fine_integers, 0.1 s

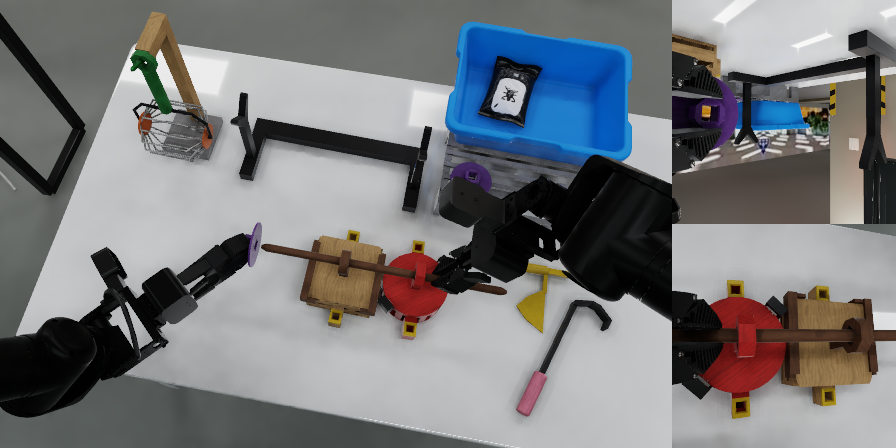R 414 -91 99, -16 43 -89, 98 0 -18, 13. L 412 224 101, 76 -64 -1, -1 -2 100, 26. Camera 142 22 896, 39 7 -92, 18 -98 0
41394,-9071,9941,-19425,-18626,-2545,1263,41150,22359,10107,14803,6694,6924,2585

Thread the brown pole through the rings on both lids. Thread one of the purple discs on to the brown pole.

41404,-9088,9932,-19440,-18621,-2540,0,41052,20675,10241,14790,6683,6878,1338
